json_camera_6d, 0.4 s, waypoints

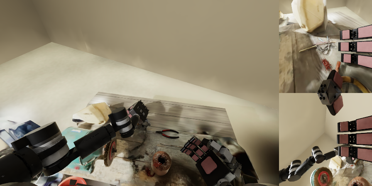R 262 213 601, 22 -90 38, -68 14 72, 37, tips -23 92 161, -33 128 157, -37 149 133, -35 169 108. L -41 203 946, 34 66 67, 43 52 -74, 42, tips -22 -98 158, -28 -146 161, -37 -160 131, -36 -179 105. Base. Camera 843, 0 -71 -71
{"right": {"position": [0.262, 0.213, 0.601], "rotation": [0.706, 0.412, 0.576, -0.675, 0.144, 0.723], "gripper": 0.037, "thumb": [-0.023, 0.092, 0.161], "index": [-0.033, 0.128, 0.157], "middle": [-0.037, 0.149, 0.133], "ring": [-0.035, 0.169, 0.108]}, "left": {"position": [-0.041, 0.203, 0.946], "rotation": [0.837, -0.537, 0.103, 0.426, 0.523, -0.738], "gripper": 0.042, "thumb": [-0.022, -0.098, 0.158], "index": [-0.028, -0.146, 0.161], "middle": [-0.037, -0.160, 0.131], "ring": [-0.036, -0.179, 0.105]}, "base": [0.000, 0.000, 0.000]}

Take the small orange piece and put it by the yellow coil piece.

{"right": {"position": [0.261, 0.213, 0.601], "rotation": [0.706, 0.412, 0.576, -0.675, 0.145, 0.724], "gripper": 0.036, "thumb": [-0.022, 0.092, 0.160], "index": [-0.033, 0.129, 0.157], "middle": [-0.037, 0.150, 0.133], "ring": [-0.035, 0.170, 0.108]}, "left": {"position": [-0.042, 0.202, 0.941], "rotation": [0.838, -0.536, 0.104, 0.426, 0.523, -0.738], "gripper": 0.052, "thumb": [-0.022, -0.098, 0.158], "index": [-0.026, -0.153, 0.167], "middle": [-0.033, -0.171, 0.140], "ring": [-0.032, -0.191, 0.113]}, "base": [0.000, 0.000, -0.001]}
